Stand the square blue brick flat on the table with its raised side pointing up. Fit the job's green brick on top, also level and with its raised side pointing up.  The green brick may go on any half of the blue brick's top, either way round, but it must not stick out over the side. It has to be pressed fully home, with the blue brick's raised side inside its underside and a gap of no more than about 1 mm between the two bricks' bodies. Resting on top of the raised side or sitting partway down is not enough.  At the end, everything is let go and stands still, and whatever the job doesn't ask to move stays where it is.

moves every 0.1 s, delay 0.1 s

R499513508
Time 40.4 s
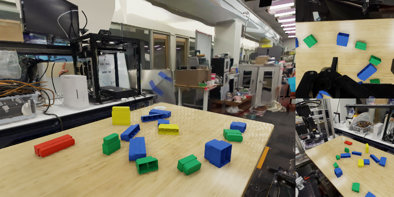C512 R560471339503599512426510433087e656395264

R498526515499500499500
R497534521
R498540526498501498500
R498542529497501498500
R499543531496500497500
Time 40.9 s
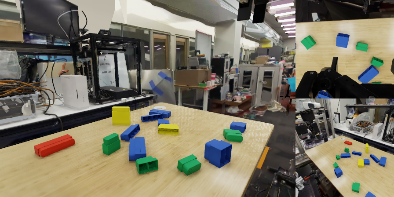C512 R558480343504599510425510434087e652391267

R499532525497500498500
R499532525495500497500
R498534526494500496500
R497538529493500495500
R497528525495500496500
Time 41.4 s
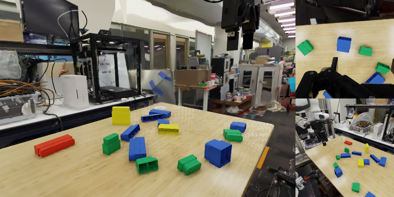C512 R558494350508600504425508435087e640384277

R495531527493500495500
R495533528492500495500
R494538530491501494500
R495530526493501496500
R495533526492501495500
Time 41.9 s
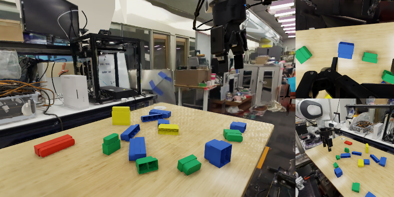C512 R558506356514599494424507436087e626380292

R495535527491501494500
R495539529490501494500
R496531525492500495500
R496534525490501494500
R497537525489501493500
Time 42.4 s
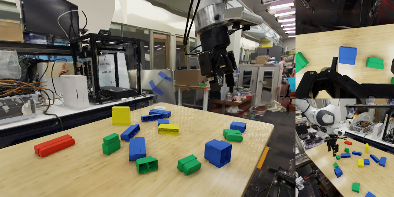C512 R557519362520596482422505438087e613382310

R497540526487501492500
R499531522490501493500
R499534522488501493500
R500535521487501491500
R500535521486501491500
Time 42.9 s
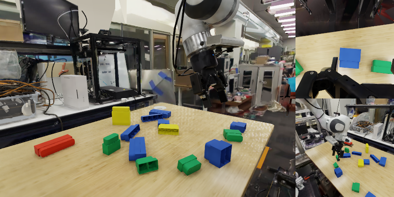C512 R556532368526591469420503440087e601389328

R500540522484502490500
R500541521483502490500
R500537519485502491500
R499533515487502492500
R499527512490501494500
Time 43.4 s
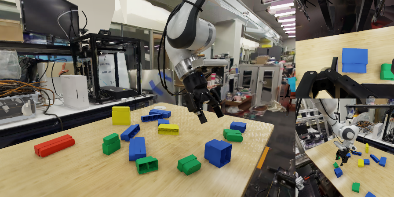C512 R557546372535581452418501442087e591403345

R499520509492501495500
R500514508493500496500
R500510507495500497500
R501507507495500498500
R502506506496500498500
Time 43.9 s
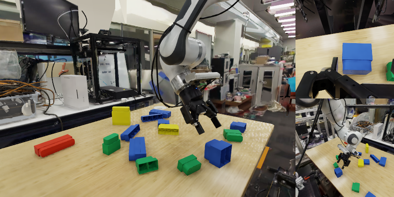C512 R556554374538574445418501443087e586414353

R502506506496501498500
R502506505496501498500
R502504505496501498500
R502502504497500499500
R501499504
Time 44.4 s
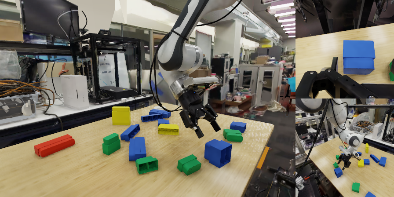C512 R556558374540572443417501444087e585419356

R501497504
R502495504
R502495503
R502495503
R502496503
R502496503
R502496503
R502496502
R503496502
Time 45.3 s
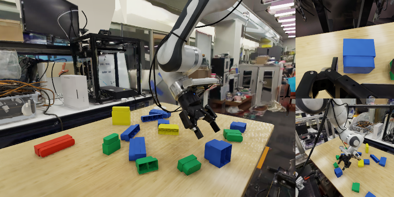C512 R556558375540571442417501444087e584420356

R502496503
R502497502
R502497502
R502497502
R502497502
R502497502
R502498502
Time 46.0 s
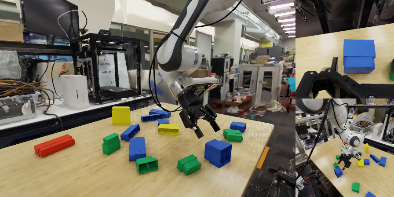C512 R556558375540571442417500444087e584420356

R501499501
hold
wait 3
R504508493
R508514488
R509516487
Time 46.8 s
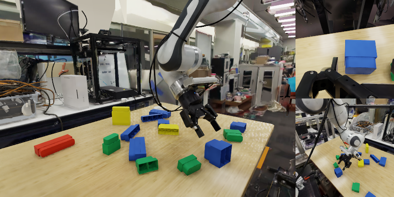C512 R557558375540570441417500444087e585420357

R509518486
R508518488
R507516489
R507513490
R505510492
